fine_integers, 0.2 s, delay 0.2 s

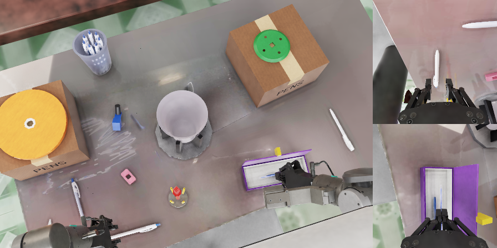R 196 -214 55, 44 29 -85, 90 -13 42, 1. L 189 204 58, -2 -34 -94, 100 -7 0, 25. Camera 117 51 1045, 27 -9 -96, -32 -95 0
19553,-21355,5463,21484,20099,8256,138,18855,20427,5770,21038,19666,-3730,2508

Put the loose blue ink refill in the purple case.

19675,-21267,3972,21526,20146,8223,0,18827,20436,5754,21053,19666,-3723,2556
